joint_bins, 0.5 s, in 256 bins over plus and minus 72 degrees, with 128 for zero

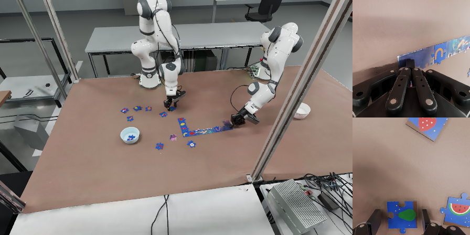R joints 34 11 -8 -160 13 171 -24, 338 -375 11, 1 0 -100, 62 -79 0, 63. L joints -20 56 -22 -87 -29 157 -6, 587 7 16, 1 -57 -82, 1 -82 57, 0. Camera 1492 -486 987, -73 9 -68, 12 99 0

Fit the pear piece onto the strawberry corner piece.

129 128 127 129 127 127 129 147 128 128 128 128 128 128 128 0
